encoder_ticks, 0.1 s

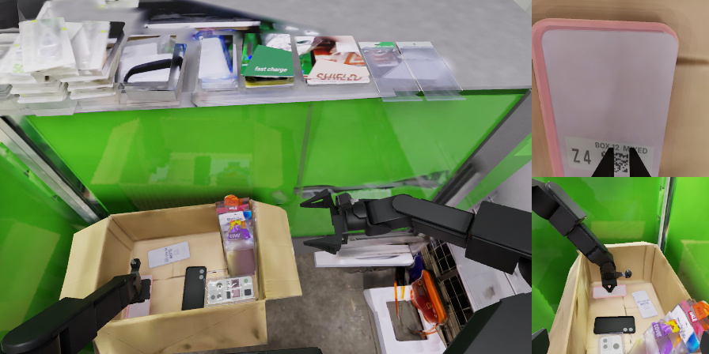R joints 71 130 -52 -102 -80 37 -19, 394 -89 490, 5 98 -21, 100 -5 -2, 99. L joints 45 -55 -93 69 95 19 -40, 351 440 33, 1 3 -100, 10 -99 -3, 10. Camera 92 50 1140, 56 -6 -83, -6 -100 3
2850,3531,1458,884,1142,2464,1837,99,2557,1427,984,2837,3133,2269,1593,10

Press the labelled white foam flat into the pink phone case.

2850,3531,1458,884,1142,2464,1837,99,2555,1452,987,2879,3135,2292,1597,10
